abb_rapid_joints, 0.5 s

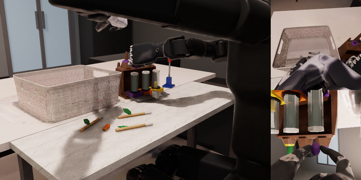R joints -61 -21 61 -6 -97 -3 55, 527 -11 145, 77 -41 -48, 47 88 2, 14, tips 7 98 169, 8 137 178, -12 101 122, -23 102 122, -37 101 124. L joints -89 76 -84 -19 73 -7 21, 469 190 305, 80 -6 -59, -8 -100 0, 38, tips 29 104 164, 31 166 168, 30 111 106, 50 114 101, 65 118 97. Camera -250 746 357, 69 -67 -28, -70 -72 0
T_ROB_R: MoveAbsJ [-61.0,-21.1,61.1,-6.0,-96.7,-3.3,55.3], vmax, fine, tool0;
T_ROB_R: g_MoveTo 14.3;
T_ROB_R: Set_thumb [6.8,97.6,169.1];
T_ROB_R: Set_index [8.5,137.4,177.9];
T_ROB_R: Set_middle [-12.3,101.4,122.1];
T_ROB_R: Set_ring [-23.1,101.9,121.5];
T_ROB_R: Set_little [-37.0,101.4,123.6];
T_ROB_L: MoveAbsJ [-89.3,75.8,-84.2,-18.9,73.0,-7.1,20.7], vmax, fine, tool0;
T_ROB_L: g_MoveTo 38.2;
T_ROB_L: Set_thumb [29.2,104.2,163.6];
T_ROB_L: Set_index [30.8,165.5,168.2];
T_ROB_L: Set_middle [30.1,111.2,106.3];
T_ROB_L: Set_ring [49.6,113.9,101.0];
T_ROB_L: Set_little [65.3,117.6,96.8];

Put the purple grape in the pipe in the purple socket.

T_ROB_R: MoveAbsJ [-60.7,-21.8,63.0,-1.0,-100.0,-2.9,49.5], vmax, fine, tool0;
T_ROB_R: g_MoveTo 12.4;
T_ROB_R: Set_thumb [6.8,97.5,169.1];
T_ROB_R: Set_index [8.5,137.5,178.0];
T_ROB_L: Set_thumb [29.1,104.9,163.5];
T_ROB_L: Set_index [30.8,164.9,168.2];
